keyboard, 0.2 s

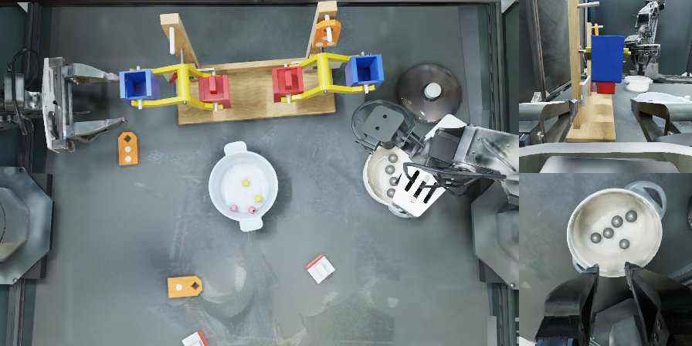R 239 756 80, -1 100 -2, 57 2 82, 26. L -239 743 205, 99 -5 9, 9 -3 -100, 59. Camera 857, -1 99 12, 100 1 0

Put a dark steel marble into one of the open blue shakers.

R> f6 l1
